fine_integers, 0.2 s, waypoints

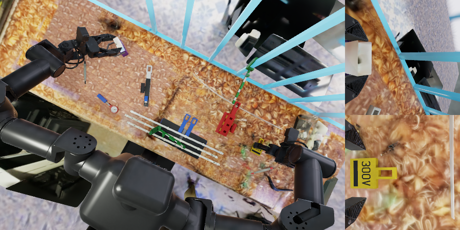R 376 -512 41, -11 -2 -99, 7 -100 1, 81. L 452 465 103, 69 -44 -58, -53 -85 1, 60. Camera 295 32 996, -1 -1 -100, 52 -86 0
37602,-51197,4132,31171,1139,-1749,8066,45226,46451,10328,24845,-7030,12780,5966

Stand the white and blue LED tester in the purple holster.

37615,-51179,4132,31171,1141,-1760,8012,45184,46545,9926,24855,-7050,12803,1862
